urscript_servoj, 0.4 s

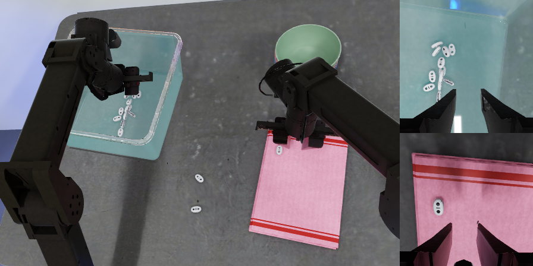R joints 31 131 116 -73 0 37, 388 -71 56, -1 2 -100, -11 -99 -2, 24. L joints 2 120 115 -61 4 1, 498 304 137, 37 -6 -93, -2 -100 5, 24. Camera 2 -7 844, 47 17 -87, 7 -99 -15
servoj([0.5422, 2.2907, 2.0165, -1.2673, 0.0032, 0.6509]) # right
rq_move(184) # right
servoj([0.0307, 2.0885, 2.0022, -1.0708, 0.0644, 0.0252]) # left
rq_move(184) # left

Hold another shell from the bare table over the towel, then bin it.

servoj([0.5394, 2.2968, 2.0191, -1.2845, 0.0214, 0.6486]) # right
rq_move(181) # right
servoj([-0.2152, 1.8450, 1.8782, -1.2074, -0.0980, -0.5459]) # left
rq_move(180) # left
